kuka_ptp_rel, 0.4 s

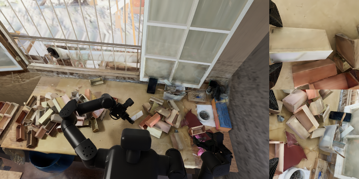R joints 23 -24 -72 -151 4 75 96, 263 -448 188, 75 30 -59, 36 -93 -2, 95. L joints -85 49 -84 -114 123 59 33, 383 43 48, 15 -42 -89, -74 -65 18, 74. Camera -161 -2 1272, 57 3 -82, 9 -100 3

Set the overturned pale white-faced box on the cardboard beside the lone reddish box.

L: PTP_REL {A1 0.75, A2 1.40, A3 0.91, A4 -0.26, A5 1.66, A6 -0.56, A7 2.03}
L: GRIP(33.1)
